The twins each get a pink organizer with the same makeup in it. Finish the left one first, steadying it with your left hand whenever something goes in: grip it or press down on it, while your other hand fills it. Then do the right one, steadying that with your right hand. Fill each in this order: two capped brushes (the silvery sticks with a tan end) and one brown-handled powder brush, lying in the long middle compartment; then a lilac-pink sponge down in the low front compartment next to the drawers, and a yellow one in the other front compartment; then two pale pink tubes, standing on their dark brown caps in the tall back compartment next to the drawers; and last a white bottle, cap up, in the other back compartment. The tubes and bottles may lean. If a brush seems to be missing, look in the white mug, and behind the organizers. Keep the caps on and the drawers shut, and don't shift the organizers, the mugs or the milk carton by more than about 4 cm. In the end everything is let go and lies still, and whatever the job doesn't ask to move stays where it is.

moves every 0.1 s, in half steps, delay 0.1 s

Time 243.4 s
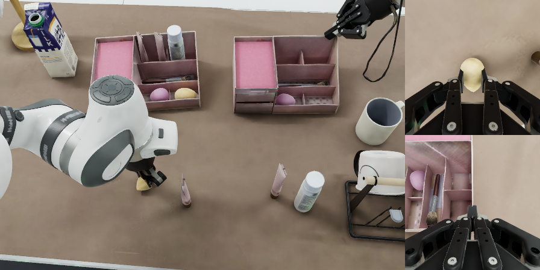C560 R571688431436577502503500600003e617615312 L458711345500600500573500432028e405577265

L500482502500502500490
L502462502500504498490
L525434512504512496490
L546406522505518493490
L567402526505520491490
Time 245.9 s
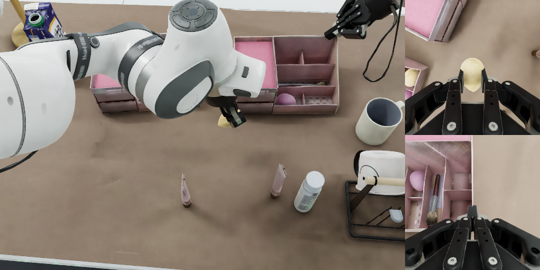C560 R571688431436577502503500600003e617615312 L509685371518598513545503411028e416582285

L583482533504520496490
L594478538504522496490
L577482527504518498490
L579484529502518498490
L583486531504518498490
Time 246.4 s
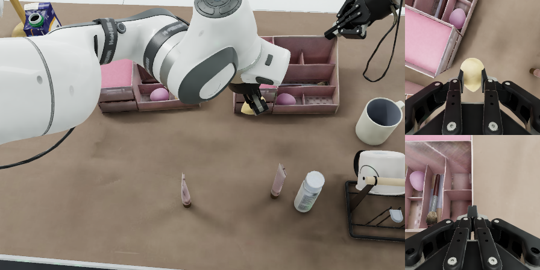C560 R571688431436577502503500600003e617615312 L522682378523596514538505407028e421586293

L592482536504522496490
L575486525502518498490
L577490527502518498490
L583492531504520498490
L593490534504522498490
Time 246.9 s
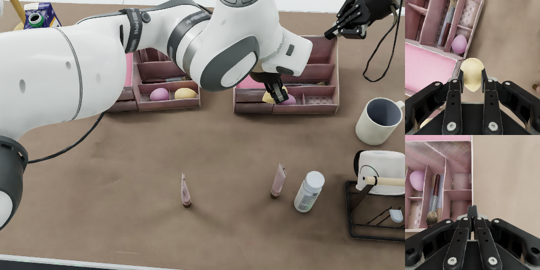C560 R571688431436577502503500600003e617615312 L534681384528595516530507405028e426592301

L576492523502518498490
L581498527502518498490
L585502531504520498490
L595504534506522497490
L578502523504518498490
